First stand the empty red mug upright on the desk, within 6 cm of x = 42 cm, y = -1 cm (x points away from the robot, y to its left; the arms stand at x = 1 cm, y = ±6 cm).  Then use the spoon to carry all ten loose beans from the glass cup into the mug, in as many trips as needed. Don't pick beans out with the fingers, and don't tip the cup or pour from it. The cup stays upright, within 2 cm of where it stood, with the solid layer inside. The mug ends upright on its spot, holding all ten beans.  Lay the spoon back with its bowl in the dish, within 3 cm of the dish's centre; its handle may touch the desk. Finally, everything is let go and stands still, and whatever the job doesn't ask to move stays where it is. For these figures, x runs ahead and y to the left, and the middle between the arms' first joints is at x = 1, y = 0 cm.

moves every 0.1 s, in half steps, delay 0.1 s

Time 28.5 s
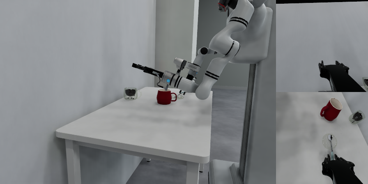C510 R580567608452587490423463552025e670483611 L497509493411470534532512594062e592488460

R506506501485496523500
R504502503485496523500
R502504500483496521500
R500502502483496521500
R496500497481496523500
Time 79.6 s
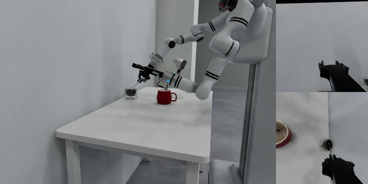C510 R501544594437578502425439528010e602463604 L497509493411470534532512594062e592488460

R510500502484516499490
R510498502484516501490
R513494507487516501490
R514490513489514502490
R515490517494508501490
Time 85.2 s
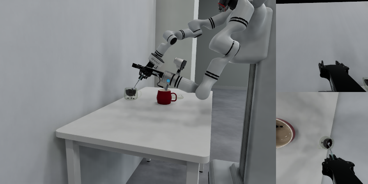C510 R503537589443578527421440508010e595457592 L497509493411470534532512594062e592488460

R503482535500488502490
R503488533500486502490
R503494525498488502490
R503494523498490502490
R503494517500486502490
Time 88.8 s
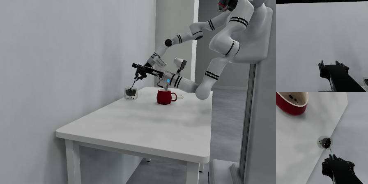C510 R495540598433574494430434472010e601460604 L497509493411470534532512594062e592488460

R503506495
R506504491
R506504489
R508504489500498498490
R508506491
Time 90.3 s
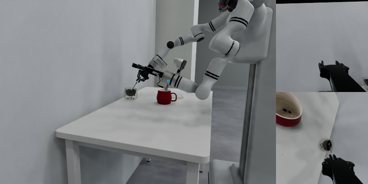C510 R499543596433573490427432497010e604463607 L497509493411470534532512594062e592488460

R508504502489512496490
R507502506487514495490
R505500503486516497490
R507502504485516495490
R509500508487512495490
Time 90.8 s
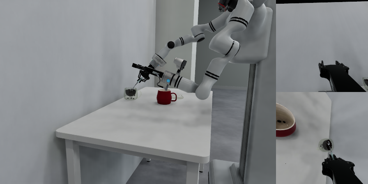C510 R501544596434575489425436516010e605463608 L497509493411470534532512594062e592488460

R506496511485516495490
R505494513487512495490
R505490515488508498490
R506488522492506498490
R508490522496504499490
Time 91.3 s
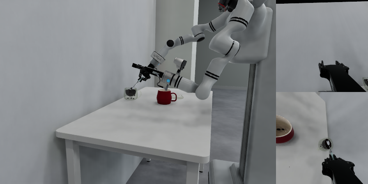C510 R502542599436575487425441529010e606462610 L497509493411470534532512594062e592488460

R507492518
R506496511
R506496509
R508496510498500500490
R509496514
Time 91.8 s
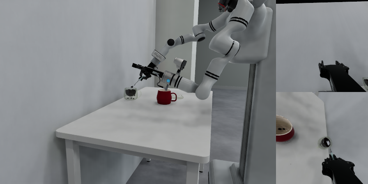C510 R504541602435575486425441531010e608462613 L497509493411470534532512594062e592488460

R506498511
R503496507
R505498505
R503498505
R501500504
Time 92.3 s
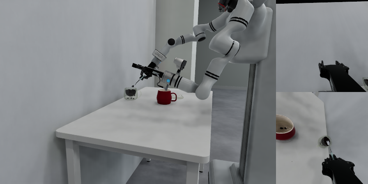C510 R505540603435575486425441531010e609462615 L497509493411470534532512594062e592488460

hold
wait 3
R508500502496498501490
R516498503493498503490
R533500501489496502490
R542498494487490503490
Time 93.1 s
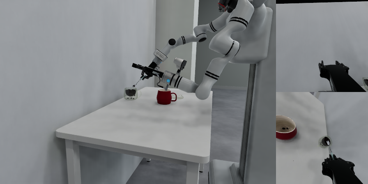C510 R508539603434573481425441531010e613463618 L497509493411470534532512594062e592488460

R558502488487486501490
R568504477488482500490
R546504485492488500490
R542502484494488499490
R554496468496478501490
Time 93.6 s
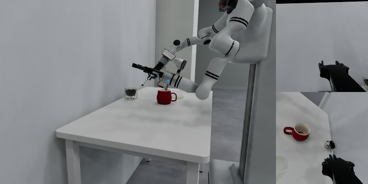C510 R520539598437570466422442525010e623466623 L497509493411470534532512594062e592488460

R542498476496484499490
R537498481500484498490
R539488469504476501490
R538482465510472500490
R529480469516470501490
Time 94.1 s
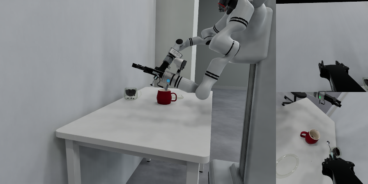C510 R531537589446571455419442507010e627465626 L497509493411470534532512594062e592488460

R523478466520472502490
R524480462524474501490
R529484459528478504490
R529488457531484507490
R527494459535490507490
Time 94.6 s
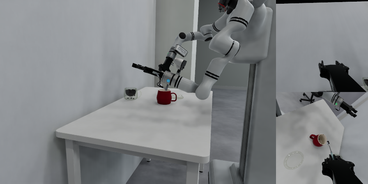C510 R539533578454580462420444478010e625460628 L497509493411470534532512594062e592488460

R518492461537494510490
R510494463538494512490
R503496464538494512490
R502498460539494510490
R501498457537494510490
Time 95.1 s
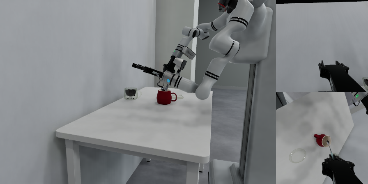C510 R543533571448585490424449459010e616459622 L497509493411470534532512594062e592488460

R501500455535494509490
R502500460533496509490
R503500466521496506490
R502500472517498506490
R502502482520500504490
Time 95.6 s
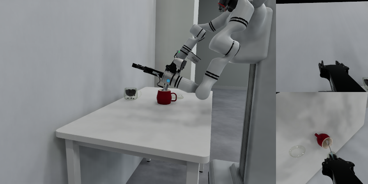C510 R543533565443581511428457446010e604463606 L497509493411470534532512594062e592488460

R503502476518498504490
R503502478516498503490e489514453
R504504480518498504490
R506504481522498505490
R504502482514498503490
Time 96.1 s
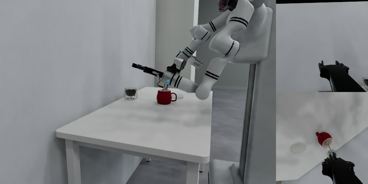C510 R544534562440576525430465438010e600465594 L497509493411470534532512594062e592488460

R500500488507498504490
R500500500509500504490
R500500498506498501490e491490486
R501500494e491488494
hold
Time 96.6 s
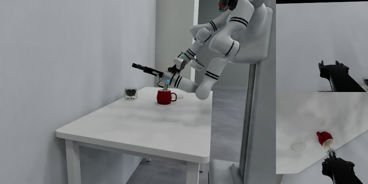C510 R544534560439574528431467436010e598465588 L497509493411470534532512594062e592488460

hold
hold
R505488507496502499490
R507476514494506501490
R504462529487512503490
R505456536481514504490
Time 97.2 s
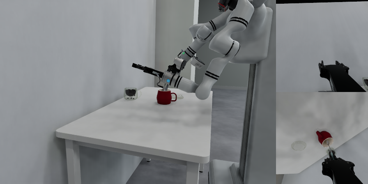C510 R545530561439574527430464439010e598463591 L497509493411470534532512594062e592488460

R489460553477520503490
R476468558473522504490
R459484557476520505490
R450500555481516504490
R454504544487512503490
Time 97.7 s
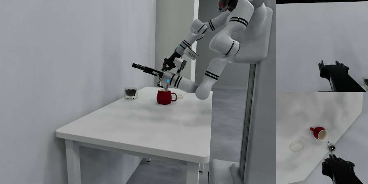C510 R539523572439577519424450460010e602460606 L497509493411470534532512594062e592488460

R453508541489512502490
R445510538489510502490
R442508541489510504490
R443510539489508502490
R440510541489508502490
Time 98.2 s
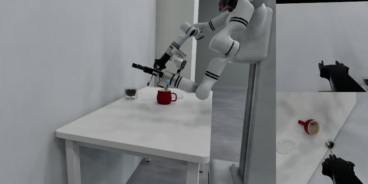C510 R523525583439577516422444473010e605459611 L497509493411470534532512594062e592488460

R441508539489510504490
R465504521493506503490
R463506519494504501490
R448512526491506502490
R444510531491508504490
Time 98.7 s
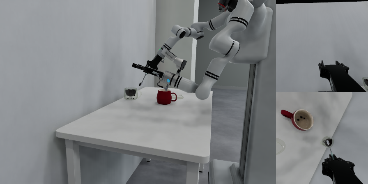C510 R511528593438577515421441482010e604458610 L497509493411470534532512594062e592488460

R449522520489508504490
R445530519487510503490
R458536504489508504490
R470534488491504504490
R485530476494500501490
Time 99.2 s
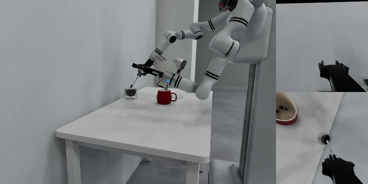C510 R499535597437576513422438492010e601460604 L497509493411470534532512594062e592488460

R490524478
R493516474
R497510477
R497504483
R499504487
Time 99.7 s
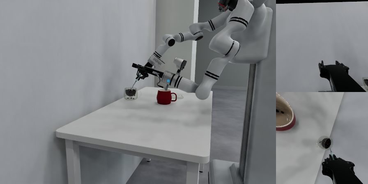C510 R498539593437577512422437493010e599461598 L497509493411470534532512594062e592488460

R499506494
R499506496
R500506498
R500506498
R501506494
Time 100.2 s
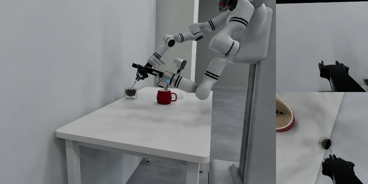C510 R498540593437576512423437493010e599461597 L497509493411470534532512594062e592488460

R502504490
R501504486
R501504484
R503504486498502500490
R504506491496502499490
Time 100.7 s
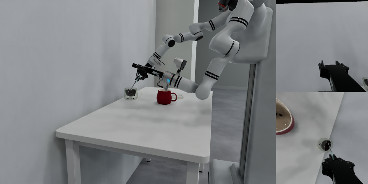C510 R497540590437576512423437494010e599462596 L497509493411470534532512594062e592488460

R505508497492500500490
R505510503487502501490
R506510511485504501490
R506510511485504501490
R506508509484508501490
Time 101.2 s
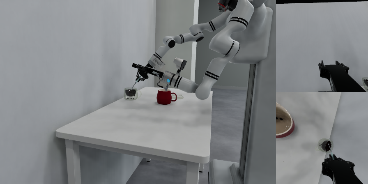C510 R498542590436576505424436500010e600463599 L497509493411470534532512594062e592488460

R507508508484508501490
R507506508484510501490
R507506506484512501490
R507504504484514499490
R507504504482514498490
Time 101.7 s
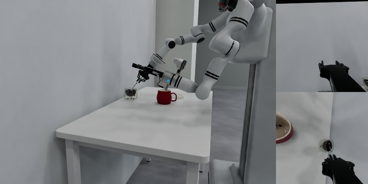C510 R500544592436577501424436515010e603465602 L497509493411470534532512594062e592488460

R507500504482516498490
R507500504484518499490
R508496502486516499490
R511496504486514499490
R514492511487514501490
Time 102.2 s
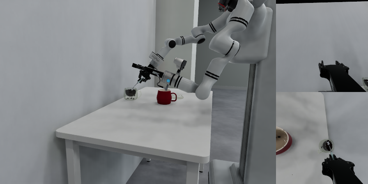C510 R502543592437577498428442537010e605466605 L497509493411470534532512594062e592488460

R517490518489512502490
R518492520496508501490
R516492522498506500490
R513492515
R508494512e513510507
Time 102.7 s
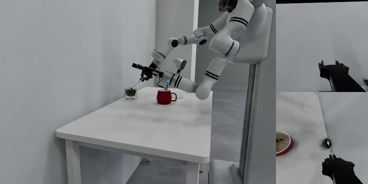C510 R506541595436577498430443544010e610468609 L497509493411470534532512594062e592488460

R508496510e513510505
R513502505
R512498509
R508498512
R507498508
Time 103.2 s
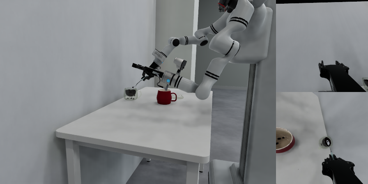C510 R508540598436577498431443544010e612469611 L497509493411470534532512594062e592488460

R505498503
R504500503
hold
hold
hold
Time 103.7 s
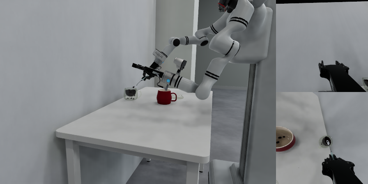C510 R509540598436577498431443544010e615470613 L497509493411470534532512594062e592488460

R507498504495500503490
R515498507492498507490
R529498508491494506490
R538496504488488508490
R547494498491478506490
R556496495491472504490
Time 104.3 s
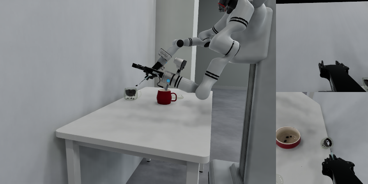C510 R517539596433572484429442539010e623471619 L497509493411470534532512594062e592488460

R556494487493470503490
R555494483496468499490
R553490472500466498490
R549484469502470498490
R549478463510470500490
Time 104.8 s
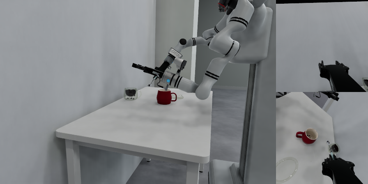C510 R531537589441572463420442515010e631467627 L497509493411470534532512594062e592488460

R549476461516470499490
R549482459523476499490
R549484459529484500490
R530488474522488503490
R523492476525492505490
